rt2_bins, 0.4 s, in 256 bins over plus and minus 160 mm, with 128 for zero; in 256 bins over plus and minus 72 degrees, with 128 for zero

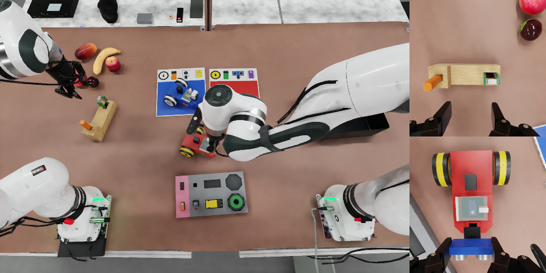R 226 -13 126, -1 0 -100, 93 -37 0, 57. L 412 516 233, 0 0 -100, 97 -26 0, 57. Camera -56 18 936, 36 1 -93, 0 -100 -2

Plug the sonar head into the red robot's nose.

0 128 128 128 128 128 128 209 128 128 128 128 128 128 91
